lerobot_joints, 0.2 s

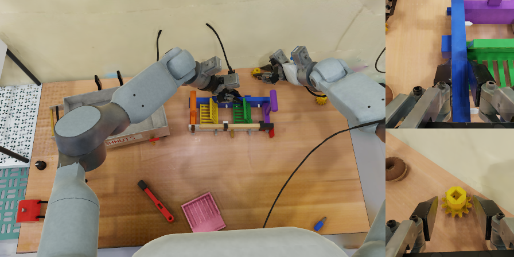R joints 7 47 -70 53 71 -10 -29, 700 -257 31, 53 47 -71, 67 -75 0, 42. L joints -6 -83 61 -43 -41 10 52, 579 -169 48, -3 -70 -71, -100 4 0, 16. Camera 101 26 965, 38 -2 -92, -6 -100 0
{"right_j1.pos": 6.8, "right_j2.pos": 46.7, "right_j3.pos": -69.5, "right_j4.pos": 52.7, "right_j5.pos": 70.6, "right_j6.pos": -10.3, "right_j7.pos": -28.5, "right_grip.pos": 42, "left_j1.pos": -6.0, "left_j2.pos": -82.7, "left_j3.pos": 60.7, "left_j4.pos": -43.1, "left_j5.pos": -40.7, "left_j6.pos": 10.3, "left_j7.pos": 51.7, "left_grip.pos": 16}

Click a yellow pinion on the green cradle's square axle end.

{"right_j1.pos": 6.5, "right_j2.pos": 47.5, "right_j3.pos": -69.5, "right_j4.pos": 51.6, "right_j5.pos": 70.6, "right_j6.pos": -10.0, "right_j7.pos": -28.8, "right_grip.pos": 38, "left_j1.pos": -6.0, "left_j2.pos": -82.7, "left_j3.pos": 60.7, "left_j4.pos": -43.1, "left_j5.pos": -40.7, "left_j6.pos": 10.3, "left_j7.pos": 51.7, "left_grip.pos": 0}
